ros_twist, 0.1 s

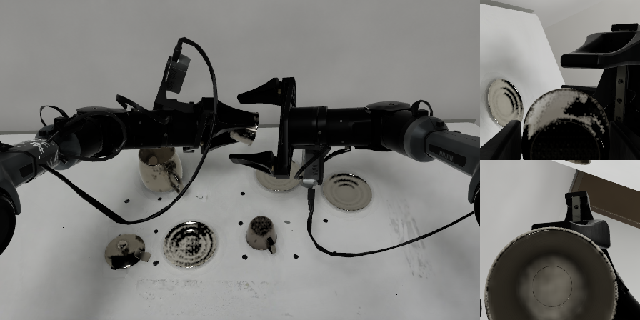R 490 -3 194, 23 95 -20, -92 14 -37, 99. L 499 -1 189, 23 -95 -23, -38 -30 87, 52. Camera 16 3 620, 69 0 -72, -2 -100 -2

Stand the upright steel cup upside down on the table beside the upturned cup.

right_twist: {linear: {x: 0.000, y: 0.000, z: 0.000}, angular: {x: 0.00, y: 0.00, z: 0.00}}
right_gripper: {position: 0.100}
left_twist: {linear: {x: -0.002, y: -0.005, z: 0.000}, angular: {x: -0.02, y: -0.01, z: -0.03}}
left_gripper: {position: 0.012}
